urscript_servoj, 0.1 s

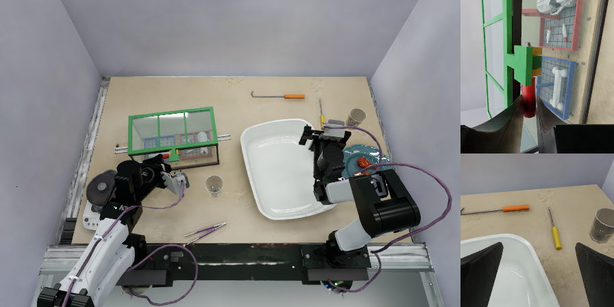R joints 12 89 18 73 21 0, 389 -285 145, 99 -16 1, -16 -99 1, 88. L joints -11 41 16 1 17 77, 281 237 140, 81 -44 -39, -49 -13 -86, 14. Camera -150 22 976, 47 0 -88, -1 -100 0
servoj([0.2037, 1.5617, 0.3083, 1.2719, 0.3608, -0.0086]) # right
rq_move(0) # right
servoj([-0.1929, 0.7073, 0.2742, 0.0138, 0.2885, 1.3381]) # left
rq_move(214) # left

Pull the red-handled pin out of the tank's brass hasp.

servoj([-0.1006, 0.6404, 0.2627, -0.0430, 0.3465, 1.3708]) # left
rq_move(255) # left
